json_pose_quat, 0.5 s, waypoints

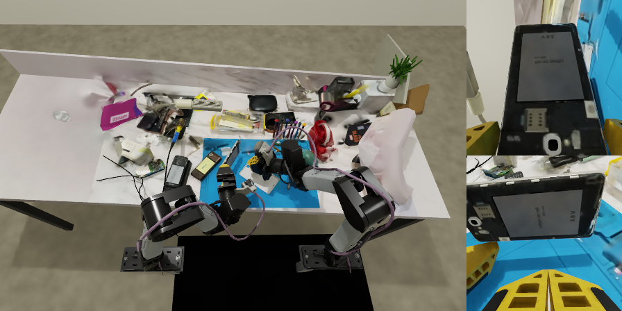R 327 -37 82, 33 84 -43, 89 -43 -15, 0. L 286 58 84, 99 9 -14, -13 -8 -99, 77. Camera -111 46 962, 47 -2 -88, -1 -100 1
{"right": {"position": [0.327, -0.037, 0.082], "rotation": [0.338, -0.737, -0.414, -0.414], "gripper": 0.000}, "left": {"position": [0.286, 0.058, 0.084], "rotation": [0.468, -0.574, 0.490, -0.460], "gripper": 0.077}}

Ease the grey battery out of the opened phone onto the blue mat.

{"right": {"position": [0.333, -0.033, 0.083], "rotation": [0.338, -0.727, -0.416, -0.429]}, "left": {"position": [0.290, 0.053, 0.102], "rotation": [0.459, -0.581, 0.466, -0.485], "gripper": 0.035}}
